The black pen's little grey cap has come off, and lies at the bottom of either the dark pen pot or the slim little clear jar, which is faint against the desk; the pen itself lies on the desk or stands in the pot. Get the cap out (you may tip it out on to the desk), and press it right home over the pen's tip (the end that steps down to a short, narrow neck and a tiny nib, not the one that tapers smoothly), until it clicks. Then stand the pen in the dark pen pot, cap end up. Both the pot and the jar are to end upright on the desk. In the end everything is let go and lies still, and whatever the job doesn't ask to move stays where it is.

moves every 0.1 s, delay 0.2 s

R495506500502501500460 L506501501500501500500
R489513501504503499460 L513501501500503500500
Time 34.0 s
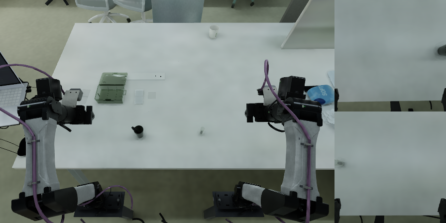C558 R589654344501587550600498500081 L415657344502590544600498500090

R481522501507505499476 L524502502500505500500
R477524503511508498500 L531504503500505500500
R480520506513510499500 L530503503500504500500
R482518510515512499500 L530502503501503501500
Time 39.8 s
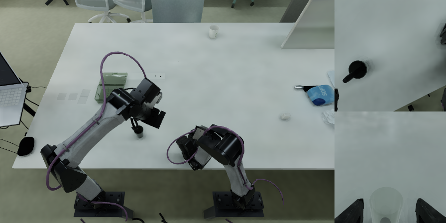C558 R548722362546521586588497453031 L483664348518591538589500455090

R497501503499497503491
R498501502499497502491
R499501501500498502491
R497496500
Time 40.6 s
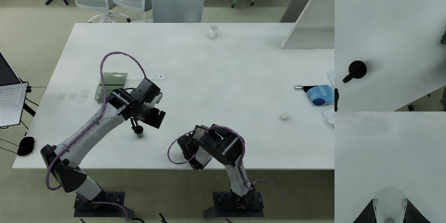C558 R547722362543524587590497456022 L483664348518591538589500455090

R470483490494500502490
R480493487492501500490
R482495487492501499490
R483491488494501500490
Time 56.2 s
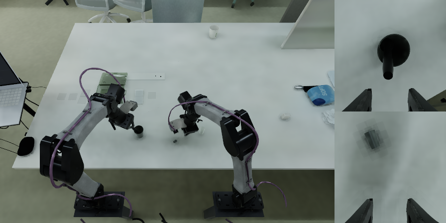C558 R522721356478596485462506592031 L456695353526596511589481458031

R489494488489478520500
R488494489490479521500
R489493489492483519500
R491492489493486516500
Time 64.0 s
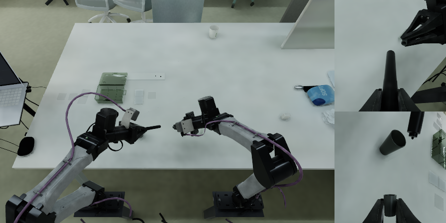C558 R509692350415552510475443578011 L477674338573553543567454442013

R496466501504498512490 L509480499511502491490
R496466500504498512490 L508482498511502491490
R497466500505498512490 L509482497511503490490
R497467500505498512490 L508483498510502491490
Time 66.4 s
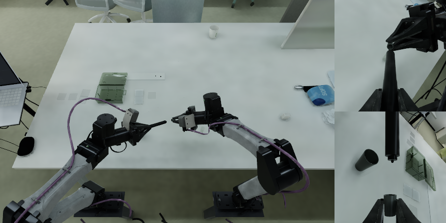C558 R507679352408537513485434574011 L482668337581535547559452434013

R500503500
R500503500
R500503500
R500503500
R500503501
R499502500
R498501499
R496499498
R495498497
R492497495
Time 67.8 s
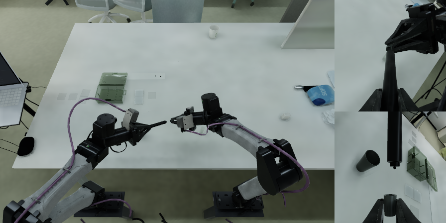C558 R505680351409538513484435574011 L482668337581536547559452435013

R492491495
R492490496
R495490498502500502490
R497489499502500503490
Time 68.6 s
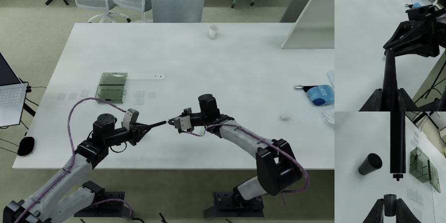C558 R503680350409539513484436575011 L482668337581536547559452435013

R498492498
R498494497
R498495497
R498497498
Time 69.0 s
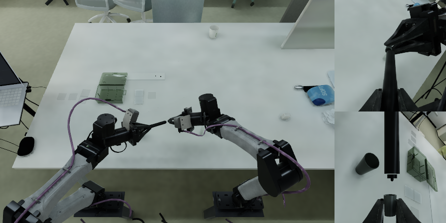C558 R503678350409538515485435575011 L482668337581536547559452435013

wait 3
R498499499
R495498497
R493497496
R491496495
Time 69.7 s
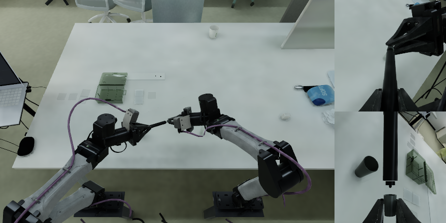C558 R502677349408537513484435574011 L482668337581536547559452435013

R489489490502497503490 L501503500499500501490
R486483484503493506490 L502506500
R484476479505489508490 L503508500498501501490
R480469472506485511490 L504511499497501502490
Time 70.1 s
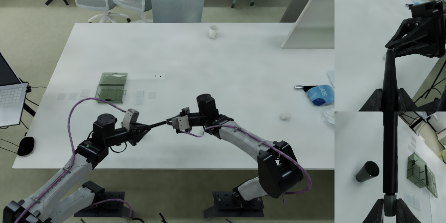C558 R500677348408537512484436575011 L482668337581536546559452435013

R478464467507482512490 L504513499497501502490
R477459462508480514490 L504513498497502502490
R476459461508479514490 L504513498497502502490
R476458460508478515490 L504513498497502502490
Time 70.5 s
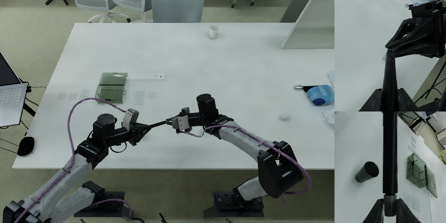C558 R500676348408537512484435575011 L482668337581536547559452435013

R477458461508479515490 L504513498496502502490
R477458461508479515490 L504513498496502502490
R477459461508479515490 L504513498496502502490
R477459461508479515490 L504513498496502502490
R481466469507483512490 L503510498497501501490
R485474477506488509490 L502507499
R488481483505491506490 L502505499499501501490
R491486488504494505490 L501503499
R493490491503496503490 L500501499500500500490
R493490491503496503490 L501502499
R495493494502497502490 L501502500
R496496496502499501490 L500502500
R498498498502500500490
R499500500502501499490 L500501500
R500502502501502499490 L500500500500500500490
R501503503501503498490
R502504504501504498490 L499499500
R503506506501504497490
R503506505501504497490
R503506505501504497490
R503506505501504497490
R503506505501504497490
R503506505501504497490
R503505505501504498490
R503505504500503498490
R503505504500503498490
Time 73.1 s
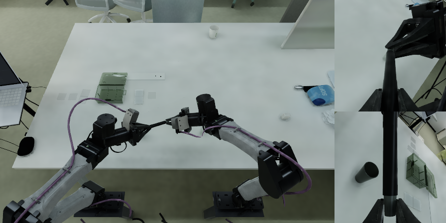C558 R500676348408537513484435574011 L482668337581536547559452435013

R503505504500503498490
R503505503500502498490
R502505502
R502505502
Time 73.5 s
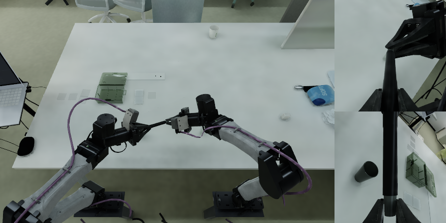C558 R500676348408537513484435574011 L482668337581536547559452435013

R502505502
R502505502
R502504502
R502504502
R502504502 L501498500
R502503502 L501498500
R502503502 L500498500
R501503502 L500498501
R501503502
R501503502 L501498500
R501503502 L501498500
R501503502 L501498500
R501503502 L501498500
R501503502 L500498500
R501502501 L500498500
R499500499500500500490 L501499500
R498498497500499501490 L501500500
R498498497 L501500500501500500518
R498498497 L500500501501500500518
R498498497 L500499501501500500515
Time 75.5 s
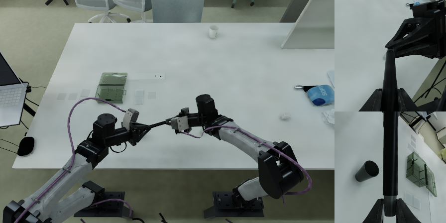C558 R500677348408538514484435574011 L482669337581537546559452435015

R495493492500495503490
R495493493500495504490
R495493493500495503490
R495493493500495503490 L498498500
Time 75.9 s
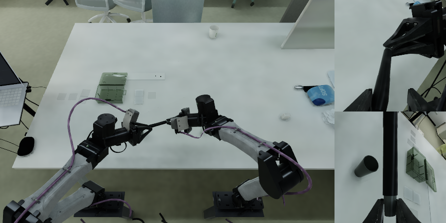C558 R500678349410539516485435574011 L482669337581537546559452435030

R496493493500496503490 L496497498
R496494494500496503490 L491495495
R496494495500497503490 L487493491
R495495497502498500490 L482494491501501502500
R494496498504499497490 L480498492501503504500
R490497500508499491490 L480504495500505506500
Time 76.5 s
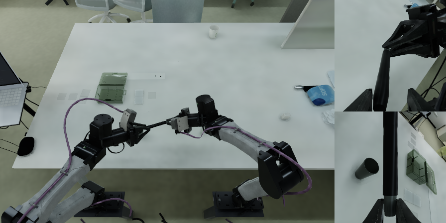C558 R500678348409538515485435574011 L479665335582534547558452434030

R487497501512499486490 L481511497499507508500
R485497503515500482490 L484517499499509510500
R486505504516501479490 L486519502499511512500
R488512505515502476490 L486521503500512513500
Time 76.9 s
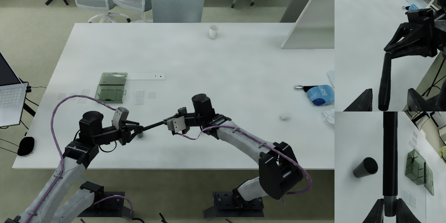C558 R495675348413547518476429566011 L472663336583536543556458429030

R490514506515503475490 L486520502501512513500
R491512507516503475490 L486520501501512512500
R492509507516503476490 L486520500501513512500
R492508507517503476490 L485520500500513512500
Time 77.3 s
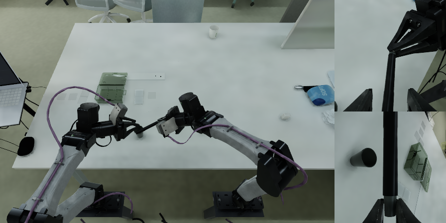C558 R490677348424560525462427557011 L468664340583542537553465422030

R492508508517503476490 L485520499500513512500
R492508508517503476490 L485520498500513512500
R493507509517503476490 L485520497499513512500
R493506508517503476490 L485520497499513511500
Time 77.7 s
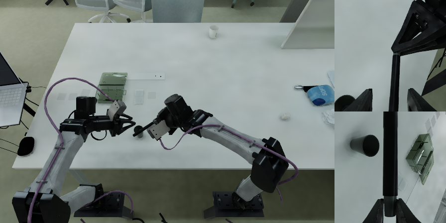C558 R486678349438570536446429546011 L464666344582549531547475415030

R493504508518503475490 L485520496498513511500
R493504508518503475490 L485521495498513511500
R494504508518503475490 L485520495498512511500
R496504508518503475490 L484521495497512512500
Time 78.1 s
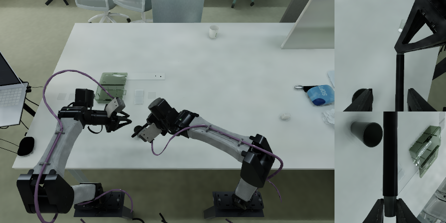C558 R480679350454575547432436536011 L460668347580555524539484409030

R496503508518503475490 L483521495497512513500
R495502508518503475490 L482522495496512513500
R495502508518503475490 L482523494496511514500
R496502507518503475490 L481523494495511514500
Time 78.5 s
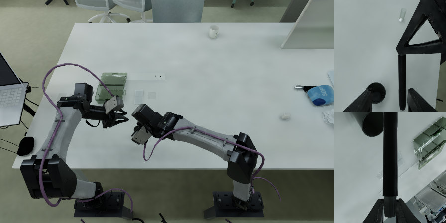C558 R476679351471575559420447527011 L456669350577560519529493405030

R497502507519503474490 L481522494495511514500
R497501506518503474490 L481521494494511513500
R498500506517503476490 L482521492494510512500
R501499505514502479490 L485520489493508510500
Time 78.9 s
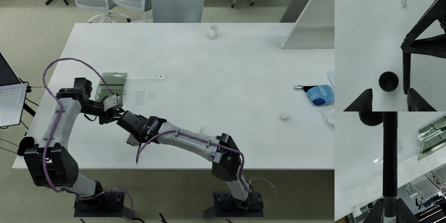C558 R470680352488568572410463521011 L451672355572568515519502402030

R504499505513502480490 L487519487492507509500
R503498504513502481490 L489518487491506508500
R500498504513502482490 L489517489491505507500
R501500502510501484490 L490517488491504506500
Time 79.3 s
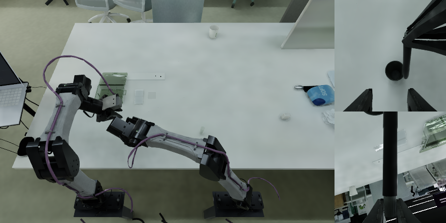C558 R469680354498562578406473519011 L449673356568572513512506401030

R502501501509501485490 L491516487490503506500
R503500502509501485490 L491516487490503505500
R503498502508501488490 L493515487490502505500
R504499501506501490490 L494515487490501504500
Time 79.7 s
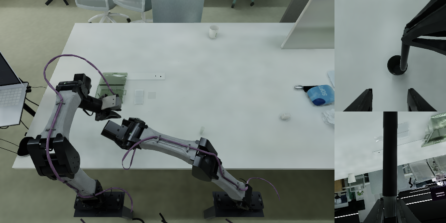C558 R467680354504556583404481518011 L447674357566574511508508401030

R505500500504501491490 L494514486489500503500
R504499500503500493490 L495513486489500503500
R504500500503500493490 L495513486489500503500
R504502499503500493490 L495514486489500502500
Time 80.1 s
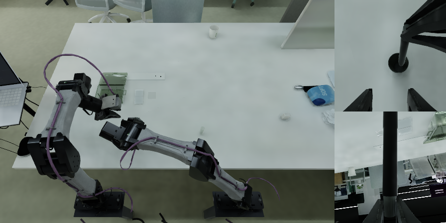C558 R467680354506555584403483518011 L447674357566575511508508401030

R503502499502500494490 L496512487490500502500
R502503499502500496490 L497509490493500501500
L499505492495500501500
L500503495
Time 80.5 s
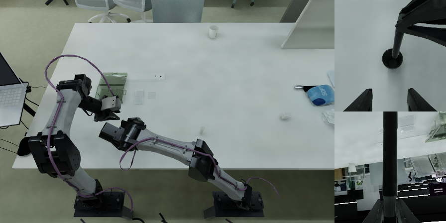C558 R468680354509553584402488518011 L446676355564577506508501400030

L501503497
L501502498
L501502499
hold
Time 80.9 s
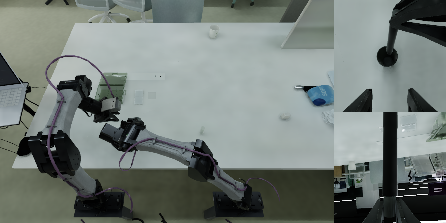C558 R468680354510552585402489518011 L446677353563577504508499400030

hold
R499497500
R499497500
R500497500
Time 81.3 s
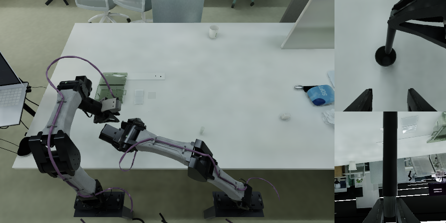C558 R468681354510552585402489518011 L446677353563577504508498400030

R500497500
R500497500
R500497500
R500497500
R500497500
R500498500
R500498500
R500498500
R499503501
R498509503
R497523504
R497535505
R497540505
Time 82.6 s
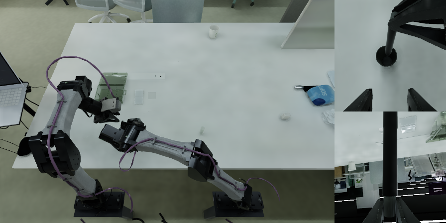C558 R467683354509552585402488518011 L446677353563577504508499400030

R495539505
R494532504
R495528503
R496522503
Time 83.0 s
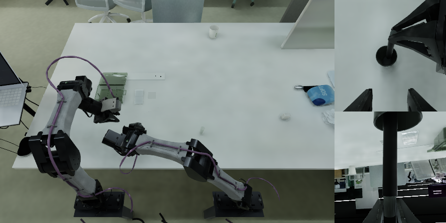C558 R467694354509552585402489517011 L446677353563577504508499400030

R498521503
R499518503
R500517502
R501517502498500497534
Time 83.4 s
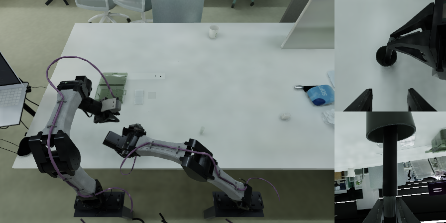C558 R466696355508551586403486517011 L446677353563577504508499400030

R502517501498500497534
R502517501498500497525
R502517501498500497500
R502516501498500496500
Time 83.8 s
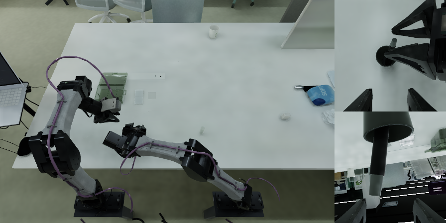C558 R465696355507551586403485517044 L446677353563577504508499400030

R502515501498500497500
R501511501498500498500
R500507497497500498500
R500504493497499498500
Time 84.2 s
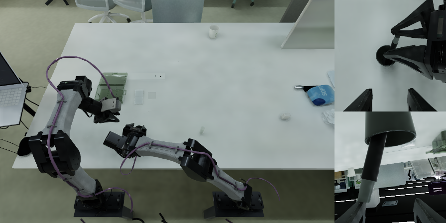C558 R466697355508550586402487517044 L446677353563577504508499400030

R499496486497499499500
R499488480
R498480475
R496472472
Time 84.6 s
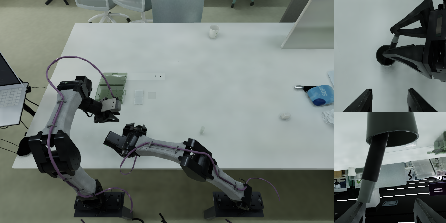C558 R467697355510551585402489518044 L446677353563577504508499400030

R496472476
R500475482
R503483490
R503487495
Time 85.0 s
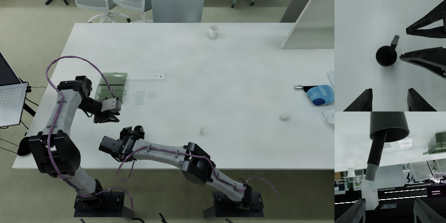C558 R465692347508553584402489517044 L446677353563577504508499400030

R502488497
R500488497
R499487497
R499487497502501502500
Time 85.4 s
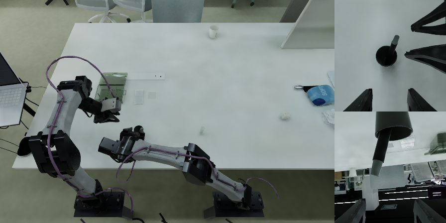C558 R465692347509553584402490517044 L446677353563577504508499400030

R499488497
R499491498
R500497499
R501498501
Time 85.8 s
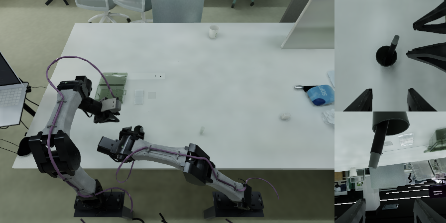C558 R465690346509553584402488518044 L446677353563577504508499400030

R501497501
R500498501
R500499501
hold
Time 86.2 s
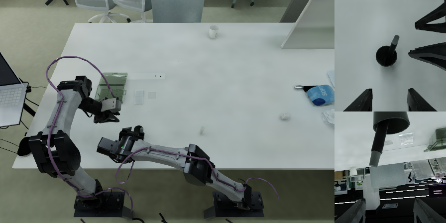C558 R465689346509553585402488518044 L446677353563577504508499400030

hold
hold
hold
hold
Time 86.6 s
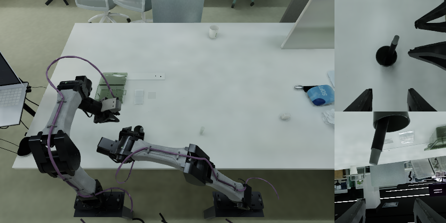C558 R465689346509552585402488518044 L446677353563577504508499400030

hold
hold
hold
hold
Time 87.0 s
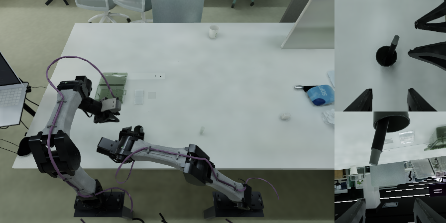C558 R465689346509552585402488518044 L446677353563577504508499400030

hold
hold
hold
hold
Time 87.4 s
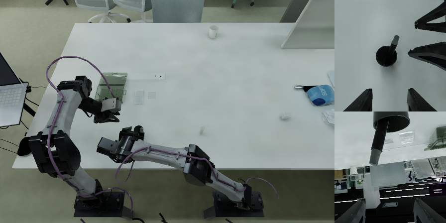C558 R465689346509552585402488518044 L446677353563577504508499400030

done
